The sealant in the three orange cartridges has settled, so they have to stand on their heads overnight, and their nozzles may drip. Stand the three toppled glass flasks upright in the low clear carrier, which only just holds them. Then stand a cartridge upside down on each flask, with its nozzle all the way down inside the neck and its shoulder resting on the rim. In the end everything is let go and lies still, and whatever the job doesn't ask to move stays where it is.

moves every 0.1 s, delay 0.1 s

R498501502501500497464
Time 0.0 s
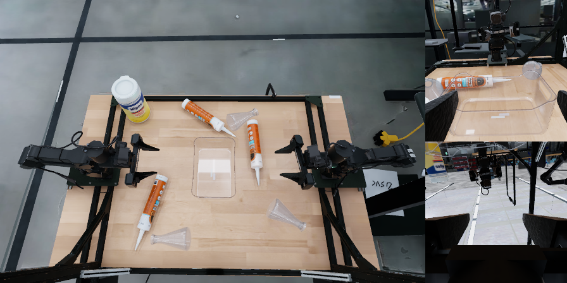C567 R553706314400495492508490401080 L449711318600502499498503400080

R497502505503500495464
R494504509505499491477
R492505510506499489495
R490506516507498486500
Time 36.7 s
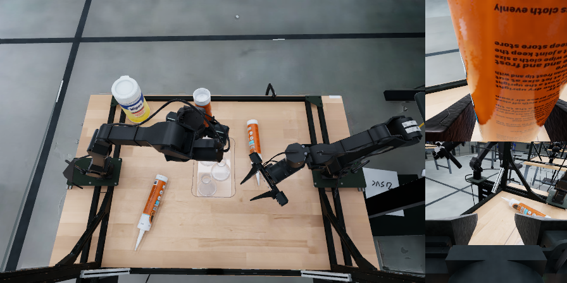C567 R523702288415522452450494586056 L493675344530548583595494469046

L500497497503501500490
L500496496503501501490
L500497496504501502490
L500498495504501501490
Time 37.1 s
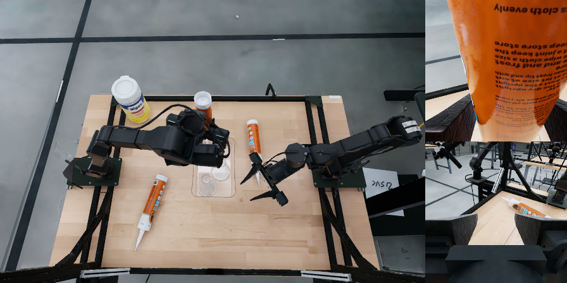C567 R523702288415522452450494586056 L494674342531544584594498467046

L500498496503501501490
L500497499
L500497501
L499497501
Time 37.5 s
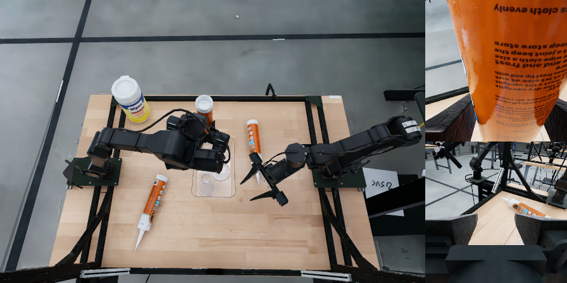C567 R523702288415522452450494586056 L494674341531542585594501466046

L499497500
L499497500
L499497500
hold
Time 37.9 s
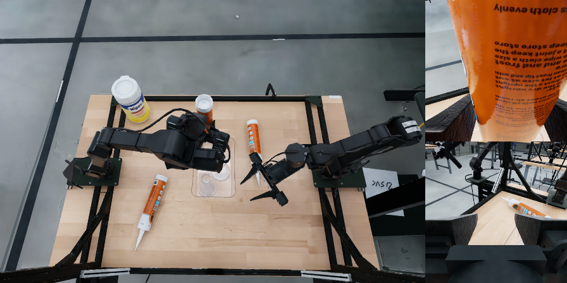C567 R523702288415522452450494586056 L494674341531542585594501466046

hold
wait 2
L501509500
L502519500500500499490
L502529500
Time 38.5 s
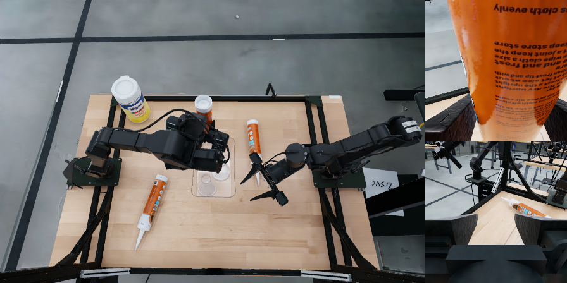C567 R523702288415522452450494586056 L494676341531542585594500466046

L501531500
L501523500
L500518500
L500516500
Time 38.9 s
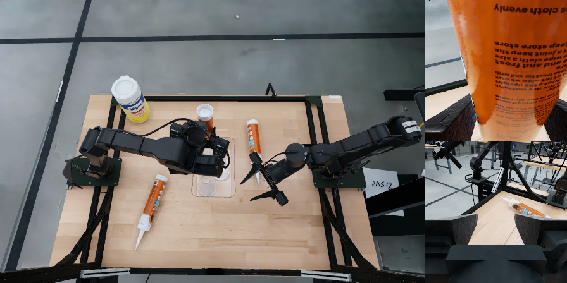C567 R523702288415522452450494586056 L494686341531542585594500466046

L500516500
L500511500
L500509499
L500508499
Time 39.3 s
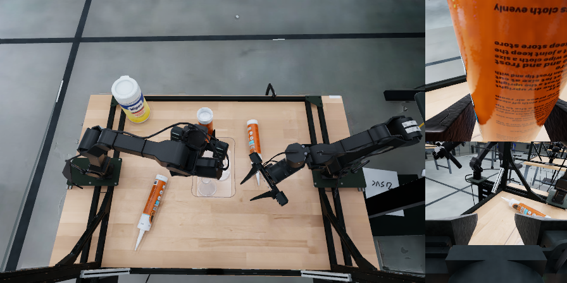C567 R523702288415522452450494586056 L494692341531542585594500466046

L500507500
L500506500
L500505500
L500505500
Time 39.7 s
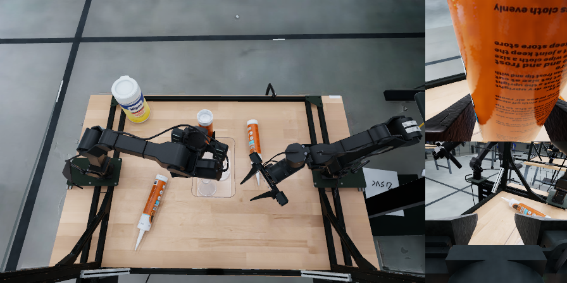C567 R523702288415522452450494586056 L494695341531542585594499466046

L500505500
L500505500
L500503500
hold
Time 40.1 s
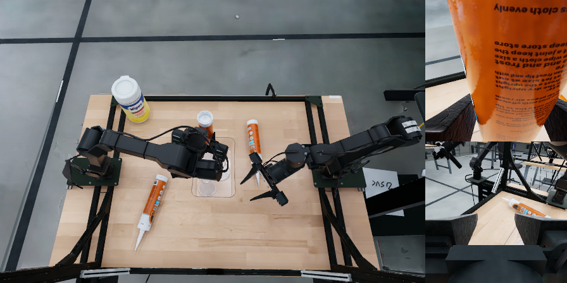C567 R523702288415522452450494586056 L494696341531541585594499466046

hold
hold
R500502503502499499524 L500501500500500500522
R499506506504497498524 L500501500500500500522
R500509511508495496514 L500501500500500500520
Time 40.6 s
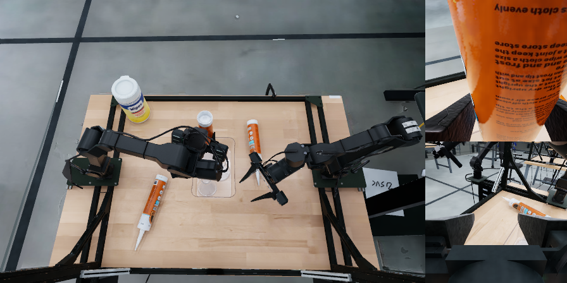C567 R523702289416524452449493586071 L494696341531541586594499466056

R501512513510494494500
R502516518512492493500 L498500493
R503519522514490492500 L495499486
R505520525514489491500 L492496476
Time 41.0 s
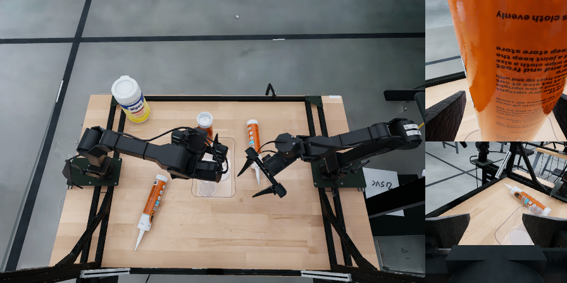C567 R524708295423538448440486579079 L493696339532541586594499466067

R506520526514489491500 L489496471
R507521527513489491500 L487499468495501501500
R508521529513488492500 L484504470490502502500
R508519527511489493500 L481515476485502504512
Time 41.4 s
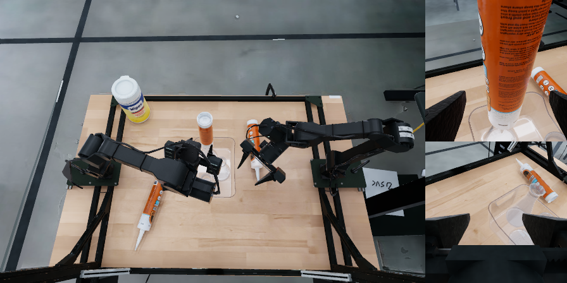C567 R527716306438556446426482565079 L488695328532545584594499465067

R508516524510491494500 L479523480483501505512
R505509514505495496500 L486517489489500503507
R505508514505495496500 L486516489489500503500
R505511518506493496500 L481520486486500504500
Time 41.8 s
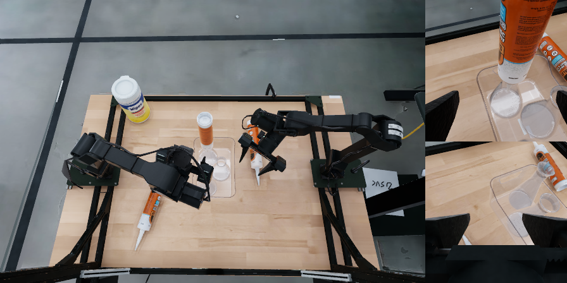C567 R530721314449567446418481554079 L481701321529561574594497465079

R504509515505494497500 L485518488489500503500
R505509515505494496500 L485518487489500503500
R506510519506493495500 L481521485486500504500
R506508517506494497500 L483517487488500504500
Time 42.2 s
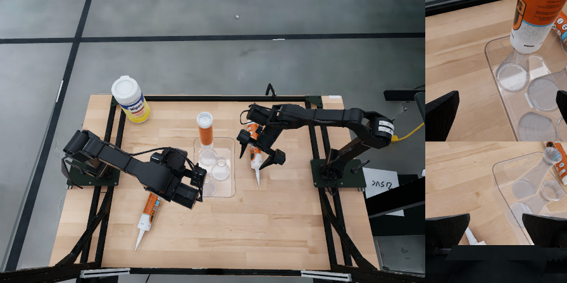C567 R532725320458573446412483545079 L474709317526574563594496466079

R507509516505494496500 L484517487489500504500
R506510520506493495500 L481520484487499504500
R505508518505494496500 L484517487489499504500
R505508518505493497500 L483517487488500504500
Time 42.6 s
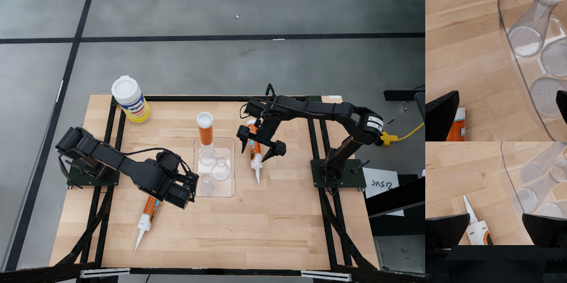C567 R535728328467579448408485535079 L467716311520585549595496468079

R506509522505492496500 L480520484486500504500
R505508519504493496500 L483517486489500504500
R505508519504494496500 L483515486489499504500
R505510523505492495500 L480518483486499505500
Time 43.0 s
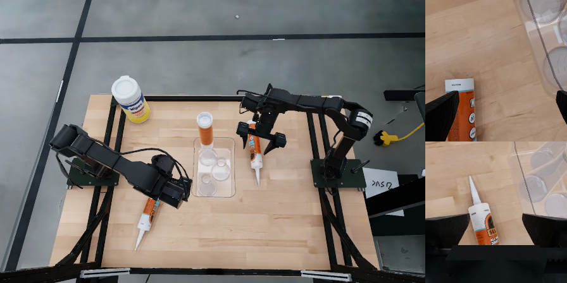C567 R537731335477583450404488525079 L460723306515592535595497469079

R505508519504493496500 L484516485488500504500
R505508519504493496500 L484516485488500504500
R504510524504492496500 L479518483487499504500
R504509521504494496500 L483515485489499504500
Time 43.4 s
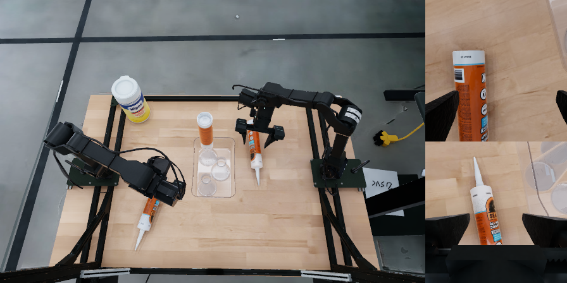C567 R539735343486587453401492515079 L452729300509598519596497471079

R503507517503494497500 L484514486489500504500
R502506515503495497500 L484514486489499504500
R503507516503495497500 L483515485489500504500
R502504509502497498500 L490508491494500502500
